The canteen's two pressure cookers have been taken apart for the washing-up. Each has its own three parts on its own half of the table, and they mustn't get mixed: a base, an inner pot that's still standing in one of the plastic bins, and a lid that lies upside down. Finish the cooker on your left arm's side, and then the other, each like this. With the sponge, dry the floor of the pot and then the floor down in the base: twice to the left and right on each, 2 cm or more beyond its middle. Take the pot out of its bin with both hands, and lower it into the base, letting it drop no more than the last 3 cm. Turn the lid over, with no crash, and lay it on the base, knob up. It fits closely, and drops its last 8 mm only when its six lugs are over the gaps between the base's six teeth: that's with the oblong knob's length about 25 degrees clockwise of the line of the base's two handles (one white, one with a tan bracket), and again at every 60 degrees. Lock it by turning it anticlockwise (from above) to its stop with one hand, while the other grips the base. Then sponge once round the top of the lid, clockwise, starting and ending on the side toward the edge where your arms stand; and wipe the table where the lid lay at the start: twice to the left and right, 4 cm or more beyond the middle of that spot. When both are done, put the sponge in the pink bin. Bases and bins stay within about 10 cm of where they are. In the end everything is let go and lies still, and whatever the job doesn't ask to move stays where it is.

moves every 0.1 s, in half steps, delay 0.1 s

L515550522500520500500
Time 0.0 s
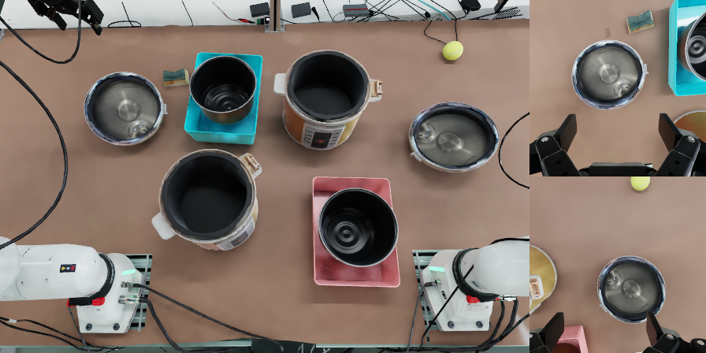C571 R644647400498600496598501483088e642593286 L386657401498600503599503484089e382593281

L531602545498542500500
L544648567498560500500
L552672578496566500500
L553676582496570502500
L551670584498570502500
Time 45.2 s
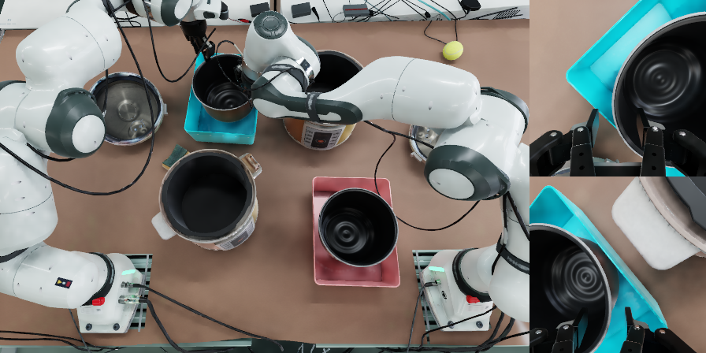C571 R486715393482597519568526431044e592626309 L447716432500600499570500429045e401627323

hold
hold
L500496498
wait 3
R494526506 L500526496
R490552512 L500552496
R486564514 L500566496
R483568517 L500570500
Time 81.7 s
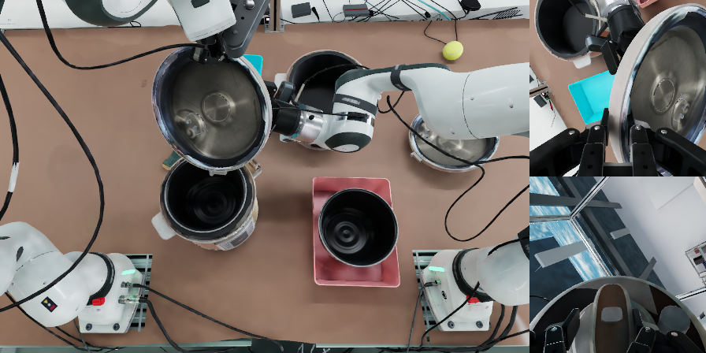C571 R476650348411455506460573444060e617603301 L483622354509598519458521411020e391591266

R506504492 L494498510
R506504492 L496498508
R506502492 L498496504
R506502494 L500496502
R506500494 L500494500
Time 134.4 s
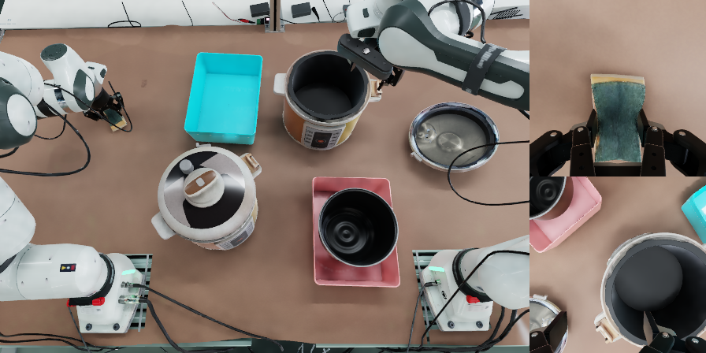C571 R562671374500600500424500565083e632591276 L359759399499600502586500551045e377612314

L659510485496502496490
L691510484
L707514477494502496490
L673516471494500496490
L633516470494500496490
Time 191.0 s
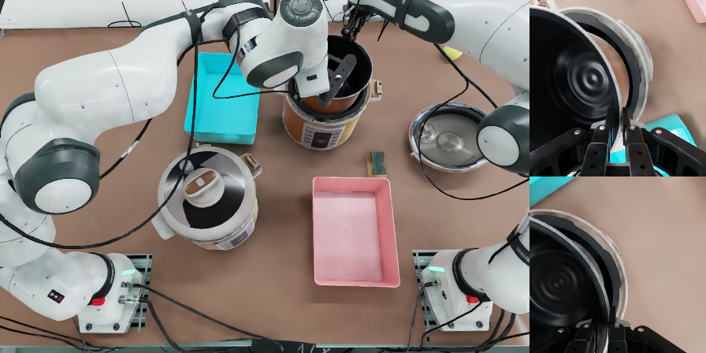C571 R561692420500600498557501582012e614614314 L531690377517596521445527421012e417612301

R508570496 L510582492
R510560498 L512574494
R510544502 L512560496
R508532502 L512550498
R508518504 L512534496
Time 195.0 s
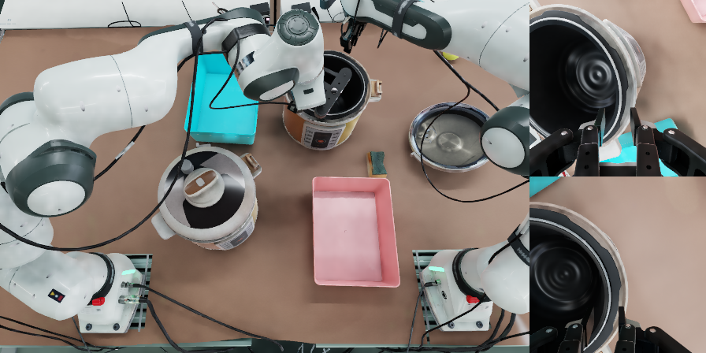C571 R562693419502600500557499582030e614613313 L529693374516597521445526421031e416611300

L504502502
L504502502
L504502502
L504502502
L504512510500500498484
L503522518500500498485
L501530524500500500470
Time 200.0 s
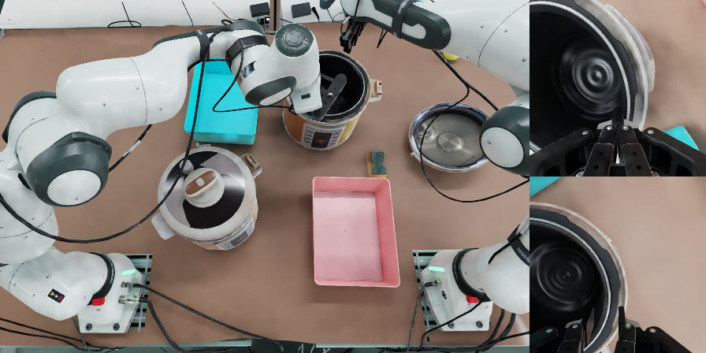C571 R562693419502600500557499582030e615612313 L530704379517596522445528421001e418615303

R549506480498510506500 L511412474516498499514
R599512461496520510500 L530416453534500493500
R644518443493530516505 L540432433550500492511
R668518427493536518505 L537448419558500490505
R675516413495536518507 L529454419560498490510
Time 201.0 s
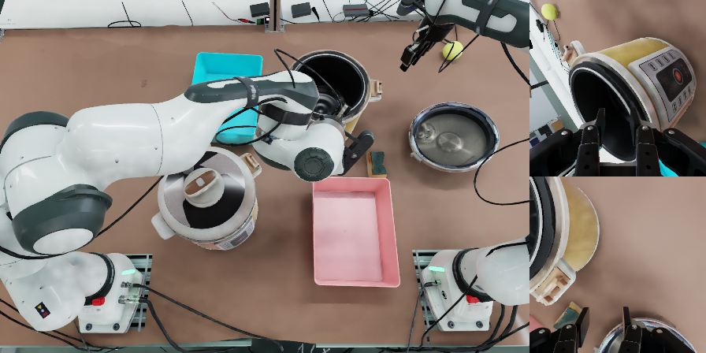C571 R611698403487599492580515558040e635597296 L549695360529564571448573455031e425609285

R655522421495536518505 L528436449560492486511
R653522423493536516500 L534436449563492484506
R652522425493536516500 L540442451563492484511
R650522425491536516500 L544450451563492482506
R648520425491534516505 L547454453563492482510
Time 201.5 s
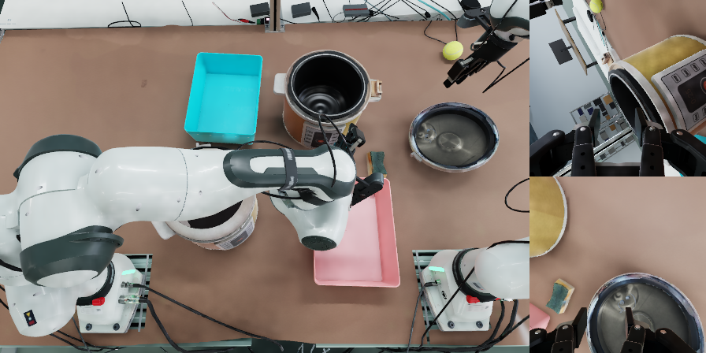C571 R642703391476597490589526537045e644593288 L556690348531530590453587487047e433612276

R648518425489534518505 L553452454563492482506
R646518427489534518507 L559448456563492482510
R646518429487536518500 L563446456563490480506
R636544436486536516500 L563446454563490480511
R630572444486536516500 L563448454565490478506
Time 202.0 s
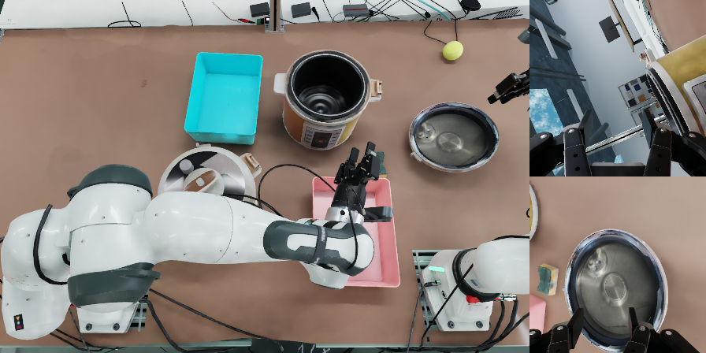C571 R673705377464593489592537515052e650593287 L566687336531491595458588522058e446624268

R593606465486528512500 L557450456559492480510
R561628482486522510500 L551452462555492480500
R532616497488516506500 L539452473541492481505
R520596509492512502500 L529450483533492483500
R516560512496508498500 L516450495520492487500
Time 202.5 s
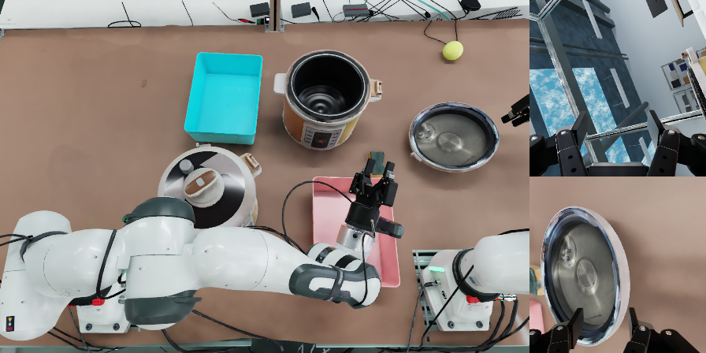C571 R684723370456589487590544499052e655597295 L575686327529461587463580548068e456642262

R514530512 L506448502512492488500
R514510512 L500450506508492492500
R512504512 L498450506506492492500
R510504510 L496452506506492494500
R508506506 L494456504504492494500
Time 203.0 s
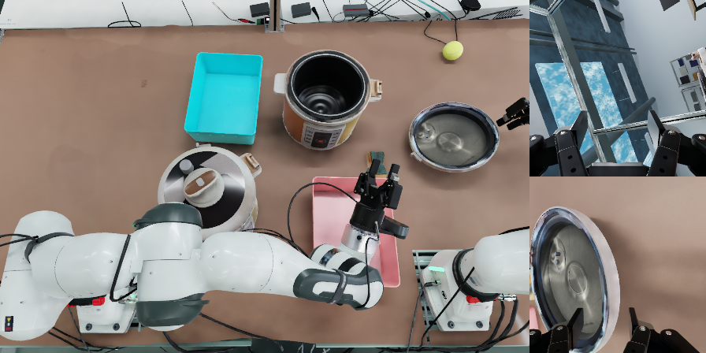C571 R685726371456589487590544498052e655599300 L576684327527457586465579551069e458647261

R508508504 L496466504504494494500
R506506502 L496478502
R504506498 L496492502
R502506498
R500506498 L498504500
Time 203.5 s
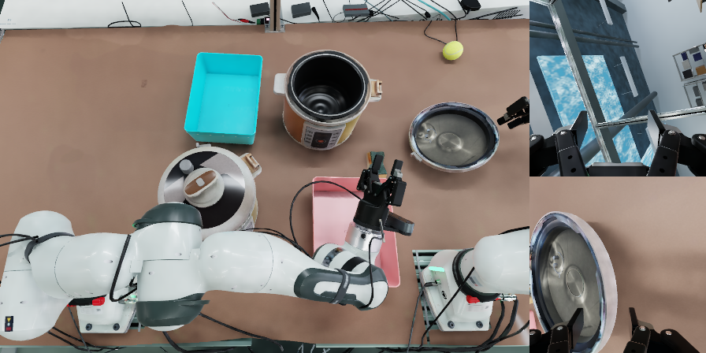C571 R686726372457589488590543497052e655599300 L576679327524454586466578552069e458647261

L498504500
L498504500
hold
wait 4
R484526495
R470554491
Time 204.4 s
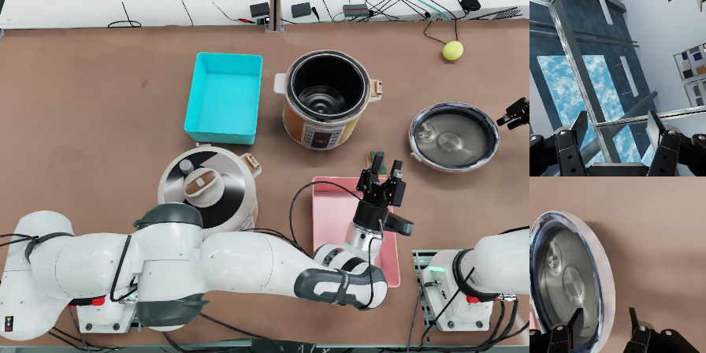C571 R686727372457589488590543496052e655600301 L576680327524454586465578552069e458647261

R466564489
R464564489
R474548495
R482530499
R490514502
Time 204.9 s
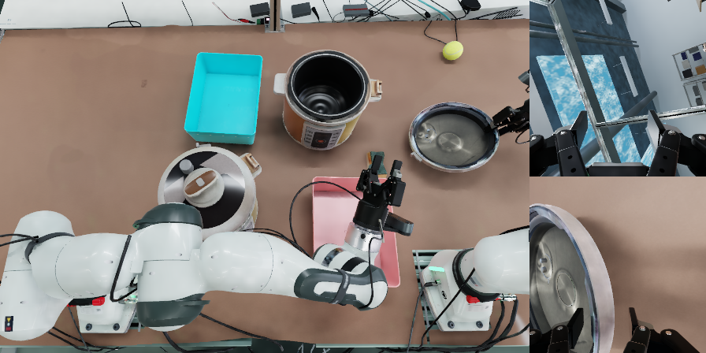C571 R681737370457589488590543494052e654601303 L576680327524455586465578551069e458647261

R494504502502494502500
R494500502502494502460
R494500502502494502460
R494500502502496502460
R496500502502498502465
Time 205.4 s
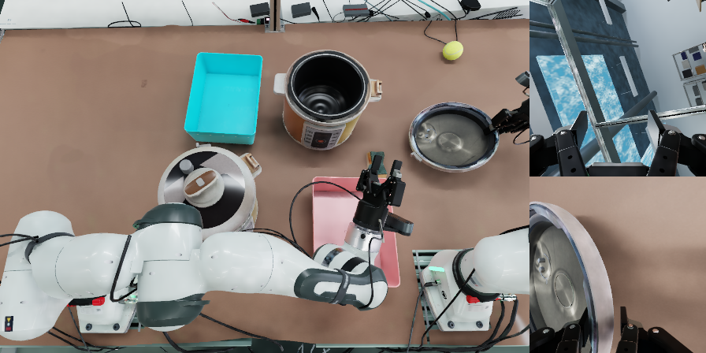C571 R681738370457589488590543496021e654601304 L576680327524455586465578551069e458647261

R498500500500498500478
R498500500500500500478
R496500500500500500478
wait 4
R504470500505498482490
R510440500509496464490
R510412496512494446490
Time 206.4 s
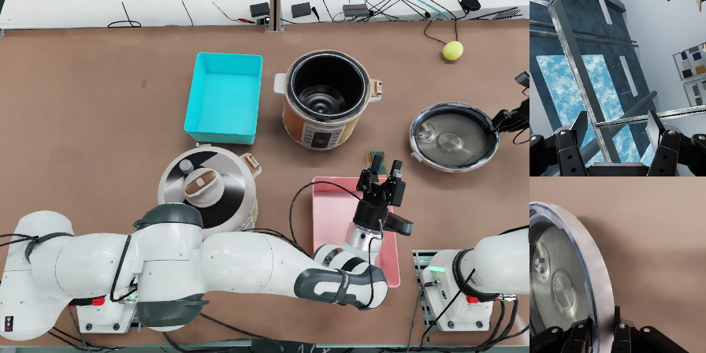C571 R681738371461591488592539499021e653600300 L576680327524455586465579551069e458647261

R508386492514496436490
R504372486518496437490
R507372482522496437490
R505370478524496439490
R501368480524496441490
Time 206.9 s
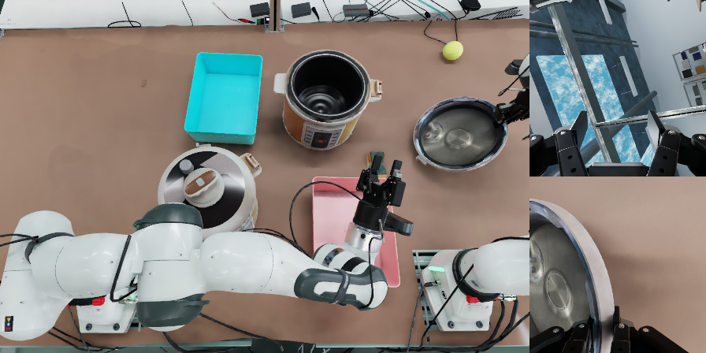C571 R682722371503600493600497506020e649592281 L576680327524455586465579551069e458647261

R501352484519508461490
R504334492517518479490
R510316494512526490490
R514302496508530492490
R496302496508534494490
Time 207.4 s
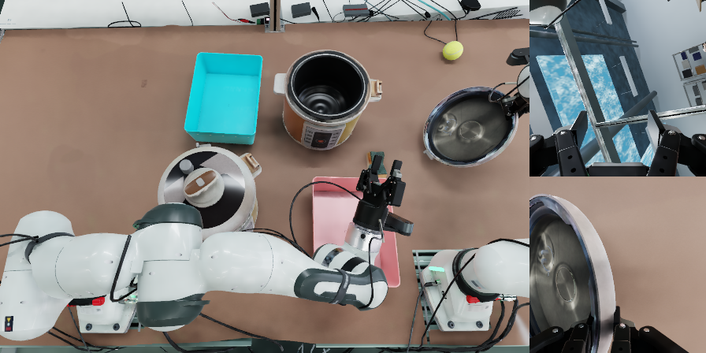C571 R678702368517598496598483498021e648589263 L576680327524455586465579551069e458647261

R474310495508536494490
R442330488508538496490
R418348483508538498490
R399366479506536500490
R389378476506536500490
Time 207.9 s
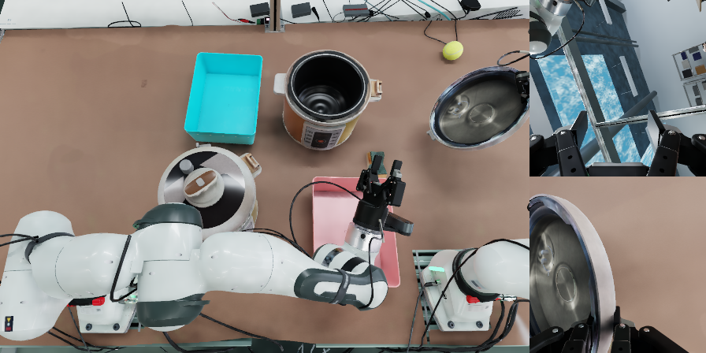C571 R666679365519598492595480478021e647589254 L576680327524455586465579551069e458647261

R385384474508534500490
R385388474508534500490
R385388474508534500490
R387386474508534500490
R387384476508534498490
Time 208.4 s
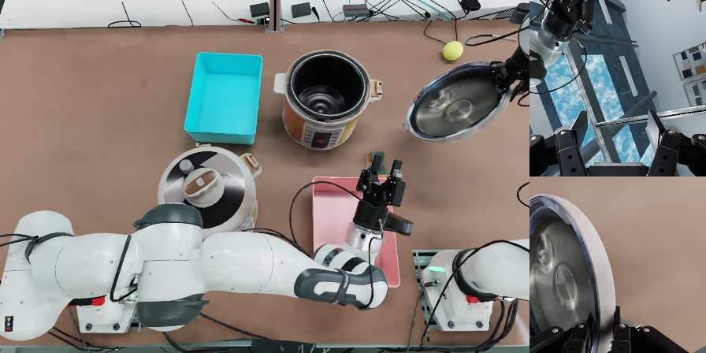C571 R641668360517598488590479461021e644590251 L576680327524455586465579551069e458647261

R387384476510534498490
R385384478510534498490
R385386478508534500490
R385388480508534500490
R384388484506536500490
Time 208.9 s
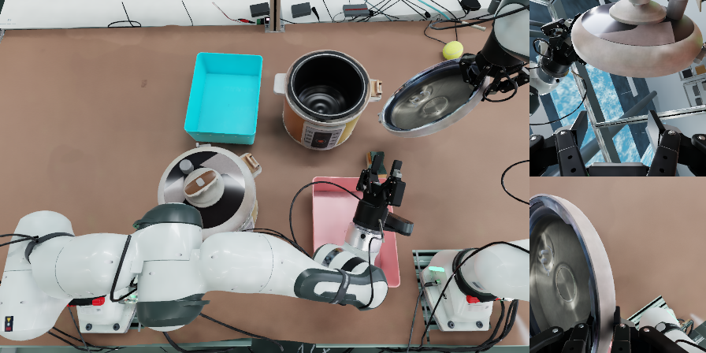C571 R617656353516598486581479445021e641590251 L576680327524455586465579551069e458647261

R382390490506536500490
R380392494504536500490
R390398499504532500490
R400404503504530500490
R426416508504526500490
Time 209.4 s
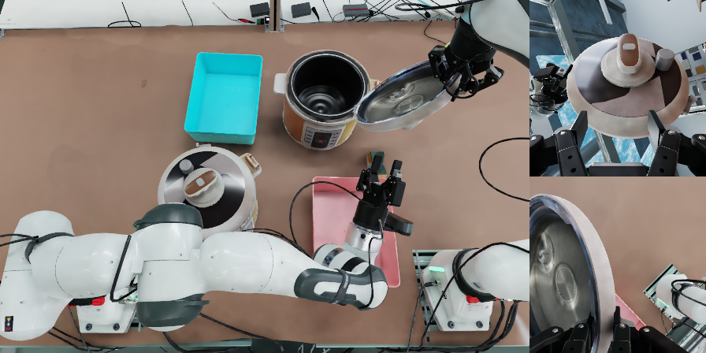C571 R594645346515598484570478432021e638589254 L576680327524455586465579551069e458647261

R448424512504522500490
R475436517504516500490
R493444518504514502490
R501448518506512502490
R503450516506510502490
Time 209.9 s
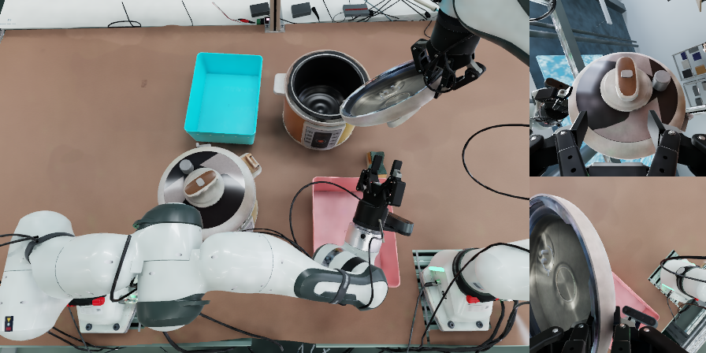C571 R587642346515597482566477429021e636589259 L576680327524455586465579551069e458647261

R506450514506510502490
R506450514506510502490
R505452516506508502490
R503462516506504502490
R500474514
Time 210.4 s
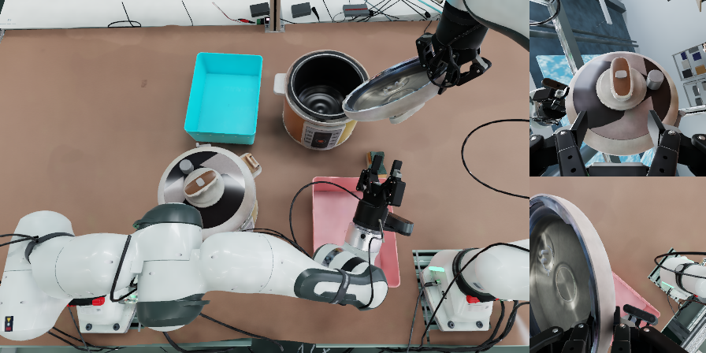C571 R588637347514598483563478426021e636589260 L576680327524455586465579551069e458647261

R498488508
R498500504
R498504500
R500506500
R502504500
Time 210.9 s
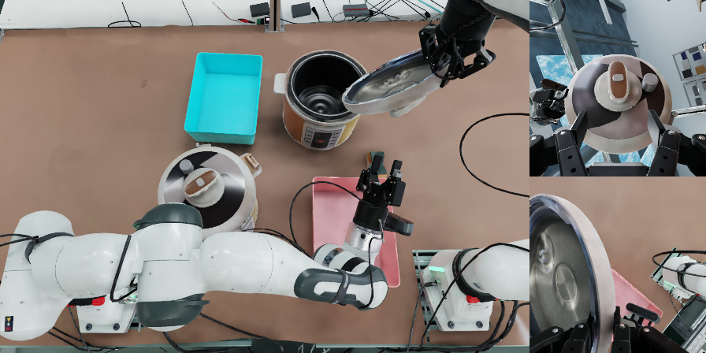C571 R587636348513598483564479426021e636589261 L576680327524455586465579551069e458647261

R506500500
R506500500
R506500500
R506500500
R506500500
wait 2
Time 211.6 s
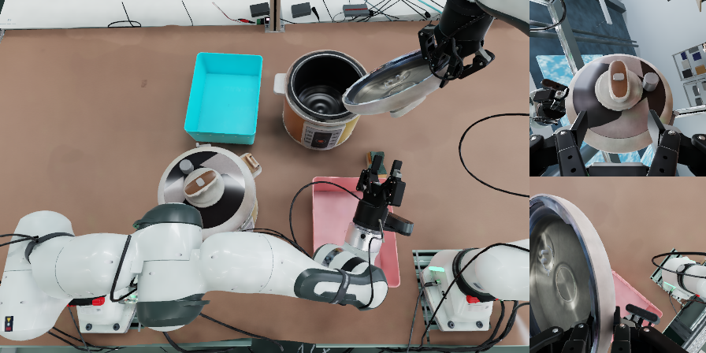C571 R587636348514598484563479426021e636589261 L576680327524455586465579551069e458647261

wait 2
L509496536508512498500
L518494571516524495500
L533472599516524497500
L540458615512516500500
L548444618506508502500
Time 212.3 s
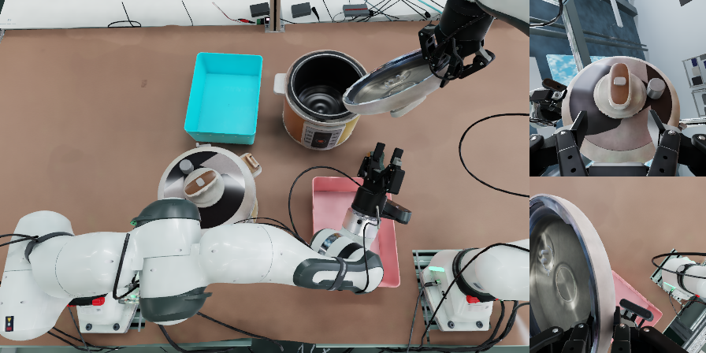C571 R587636348514598484563479426021e636589261 L578676339529449581472576558069e458647265

L557432610504506500500
L553442582504504500500
L546460557506502502500
L537484531508502504500
L531498517508502504500
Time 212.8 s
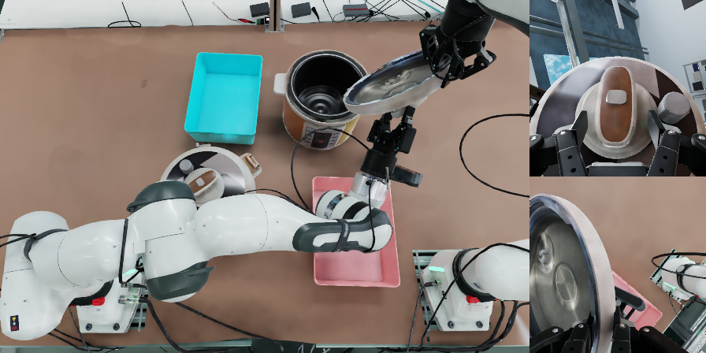C571 R588636348514598484563479426021e636589261 L583665356530450582475578557069e457648272

L526508507508502506500
L522508503508500506500
L520508503508500506460
L518506503508500506460
L518506503508500506460
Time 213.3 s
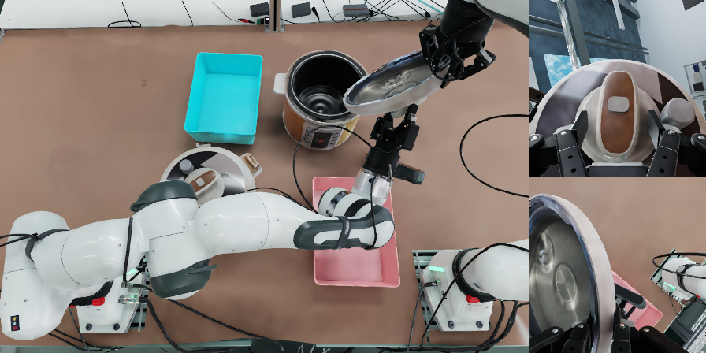C571 R587636348514598484563479425021e636589261 L584665356530450581475578557051e458650273

L516504505508500506460
L514500504508500504460
L514500502508500504460
R496502498 L512500500508500504460
R494502496 L510502498506500504490
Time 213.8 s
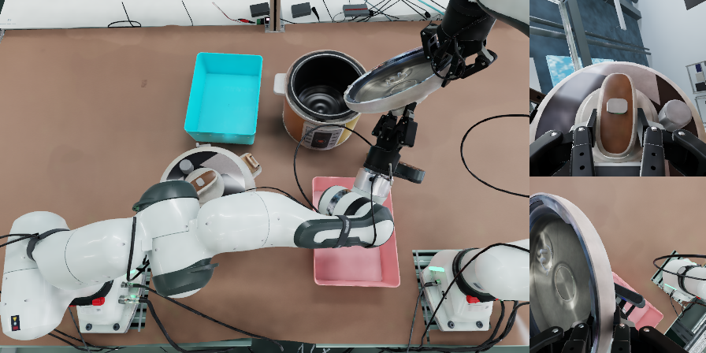C571 R588636348514598485563480425021e636589260 L585665358530448580475577559044e458652274

R492500496 L508500494
R492500496 L506500492
R492500496 L504500492
R490498496 L504498492
R490498496 L504498492
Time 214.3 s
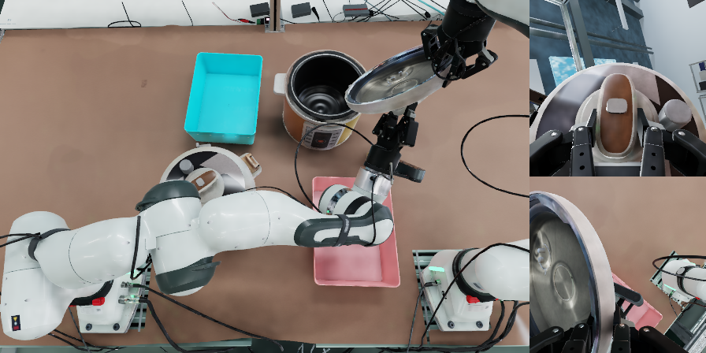C571 R589636348514598485563479426021e636589260 L586666358531448580473576560045e459654274

R490498498 L502498494
R490498498 L502498496
R490498500 L502498496
R490498500 L500498496
R490498500
R490498502
R490498502
R490500502
R490500502
R490500502
R490500502
R490500502
R510500512487502520490 L502500498487500518490
R529500525477502537490 L502502498477500535490
R527500525479502537540 L500502498477502535490
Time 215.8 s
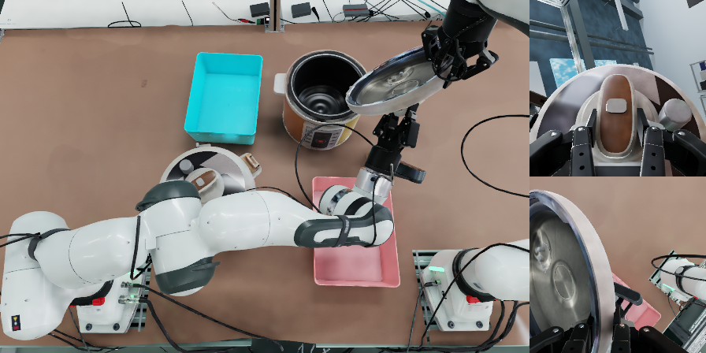C571 R590636348510598481565479427021e637589261 L587666357533450580469574559045e458652274

R519500527485502528540 L490498502479502523490
R501502520493502516540 L480498501484500511490
R496512512494502506540 L470488503490496502490
R504526508492502500540 L464466511494492494490
R510534508490502498533 L464446515496492490490
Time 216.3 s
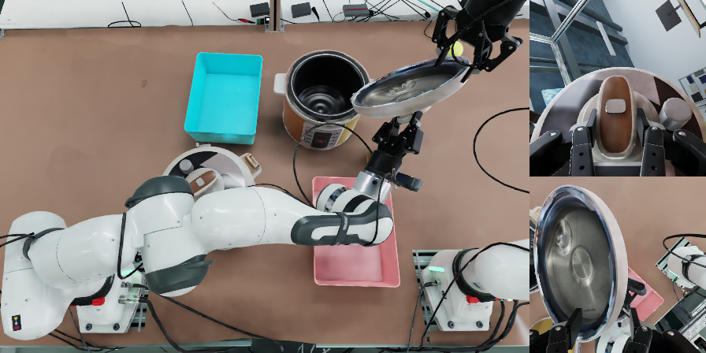C571 R591632350497598478567486427068e638589262 L591674355543463582460574554045e456646274

R512534508492502498520 L466438515498492488490
R512528506492502498507 L472442513500494490490
R510516502 L480458507500496492490
R506504500 L488480504
R502496496
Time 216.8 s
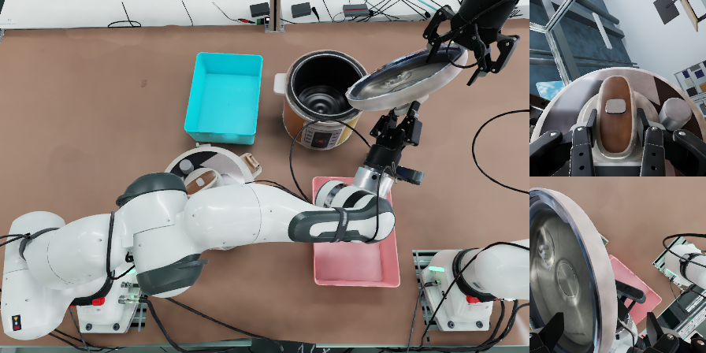C571 R592637352498596474566481427088e638589264 L586665357538462584460576552045e455641274

R500494494 L502510496
R500494494 L506510494
R502494494 L508506494
R504494496 L508498496
R491464518 L508496498
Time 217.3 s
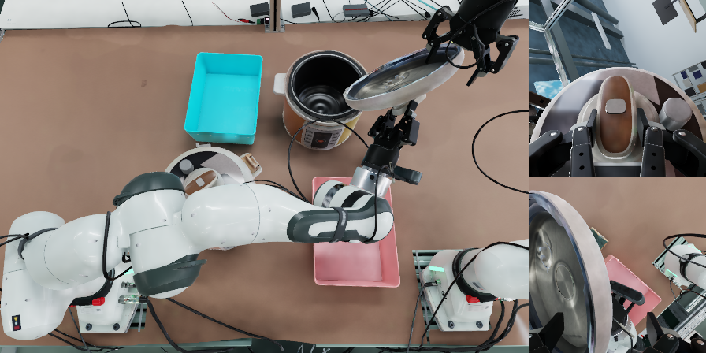C571 R592637351498597474566482428088e637589266 L585666357539463584461576552045e454640274

R477436541 L506498500
R468414565500502500500 L506500502
R463408587498504500500 L506500502
R506440620496522506500 L506500502
R549474648496538512500 L506500502
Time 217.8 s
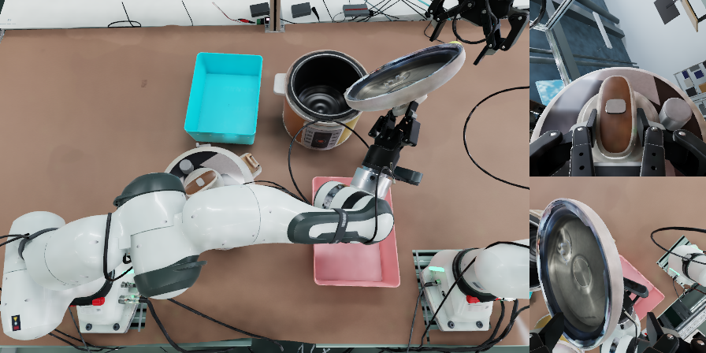C571 R588622358495597478566486426088e637590273 L586666357538462584461576552045e454640273

R589512661495552518500 L494482514474500485490
R607532657495558524500 L479466525449502470490
R588572643499562528500 L469450537427502460490
R562604626501562526500 L463436543415506457490
R515646587499556522500 L448430552411508455490
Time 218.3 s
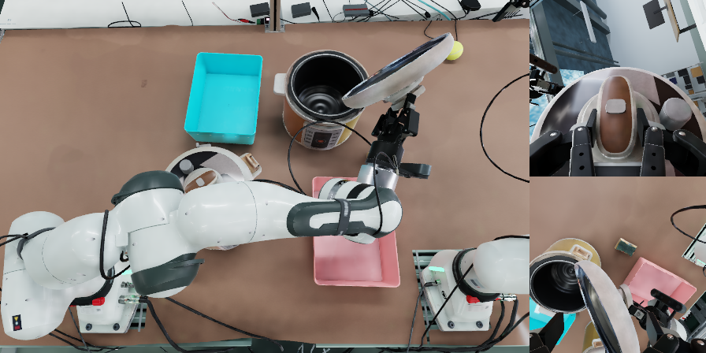C571 R608628387473595484539496408088e640592286 L583663362531479593477593528045e451636276

R478674547497548518500 L438432556411510453490
R452690514496540514500 L424444560411510453490
R442692490498536512500 L416456557413510453490
R441688478498534512500 L412470551413512453490
R441684474500534510500 L415478543413512451490
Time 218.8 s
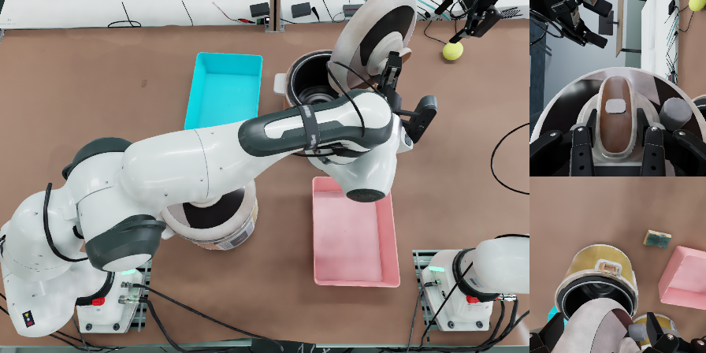C571 R603661397459591492517499401088e641592284 L571653380531523592510596473045e438621285

R443682474500534510500 L417490537416512449490
R443682478500534510500 L421498532418512449490
R443682480500532510500 L429510524418514449490
R442682484500530510500 L437516516420514449490
R456630489498520506500 L452532502420514447490
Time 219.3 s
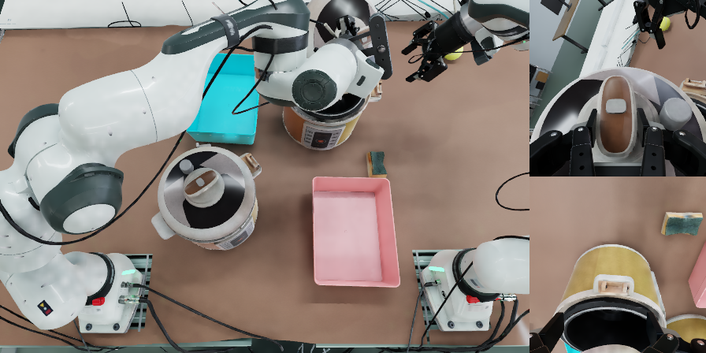C571 R593694395451587503495501400088e640591282 L554659397543558569536559428045e422614297

R472582493498510502500 L466544493422512443490
R482536499 L485544484428512446490
R484512503 L501540482436510446460
R484506503 L517512479452508450460
R484508501 L525486481465506455460
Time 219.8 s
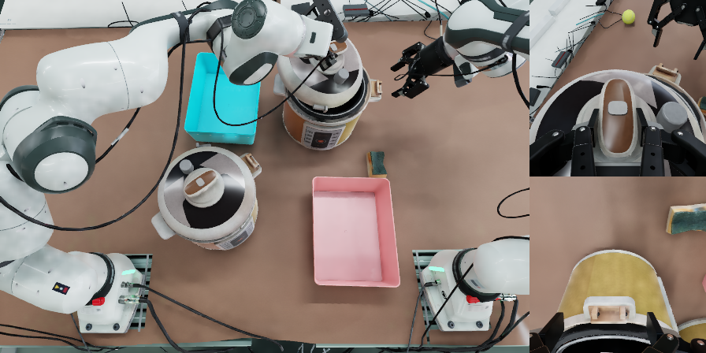C571 R591703394450587505490500400088e639592285 L543678401559573536544509411043e411616310

R486508502 L533458477481504463490
R490508502 L535440469493504472490
R498510502 L537434465499504478490
R502508502 L537432463501504480490
R504506502 L535434465501504480490
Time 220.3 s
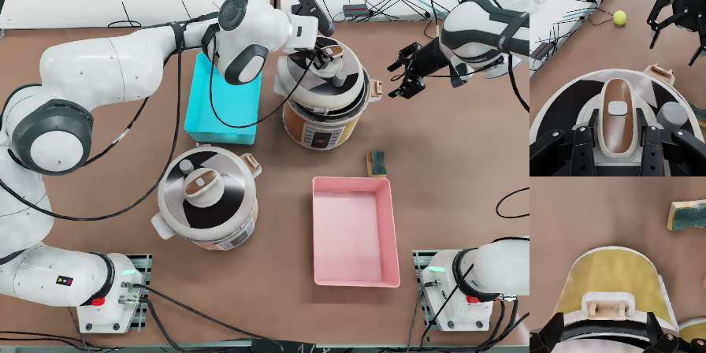C571 R589704394450587505491500400088e638592285 L543681403564571531544499410043e407620316

R502502502 L533434467501504480490
L527440471501504482490
L515456480502502488490
L502476490502500494490
L494492498
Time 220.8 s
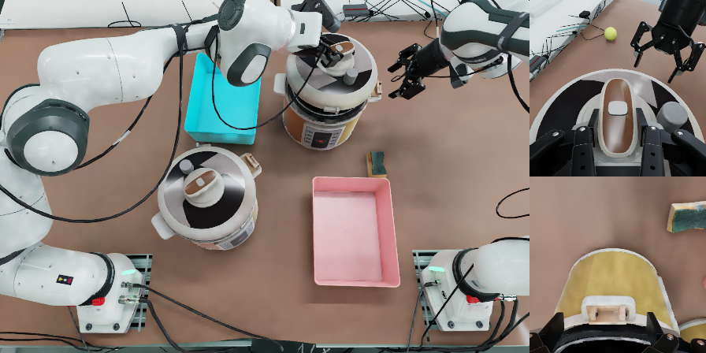C571 R590704394450587505491500400088e638592285 L548673399571565529542495409043e406619316

L490500498
L492500498
L494498498
L498496498
hold
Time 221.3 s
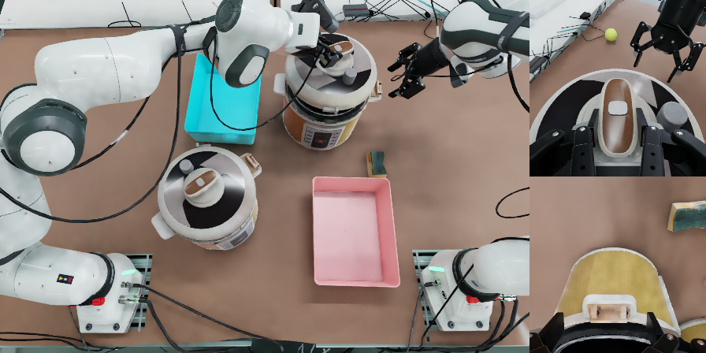C571 R590704394450587505491500400088e638592285 L547673398570565529542495409043e406619315

hold
hold
L500504504
L500504504
hold
hold
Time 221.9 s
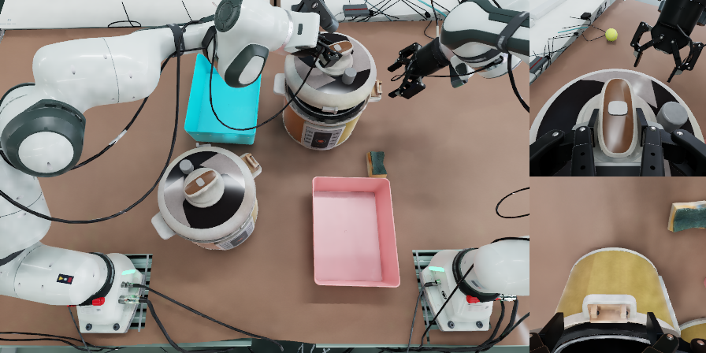C571 R590704394450587505491500400088e638592286 L546673399570565530543496410043e406618315

L504500498
L504498498
R486524500 L504514498502498496490
R474548501 L502528498504498494490
R468558503 L500542500504496490490
R468562503 L498552498504496490490
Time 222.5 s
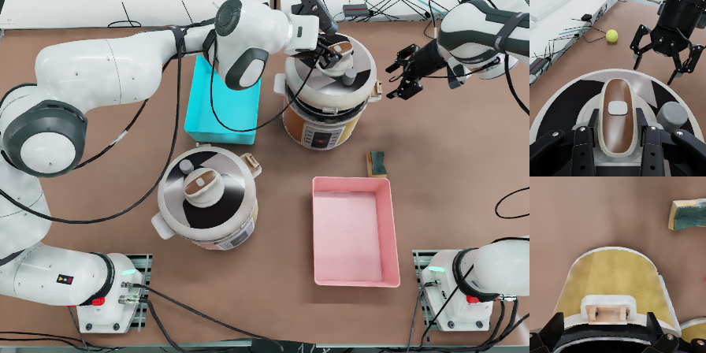C571 R587707394450586504491500400088e638593287 L547675398571563531543497410043e406618315

R476548503 L500554498504496490490
R484532503 L502552498506498488490
R492514504 L506540496504498490490
R496502504 L510532496502500492490
R496498504 L512526496
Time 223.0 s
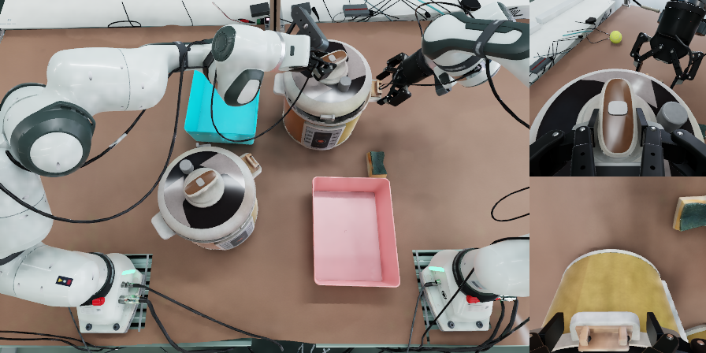C571 R584714394450587504491499400088e636595292 L545684398573559535545497411043e407619315

R496498504 L514520498
L514520500
L516522501
L516524501
L514528500
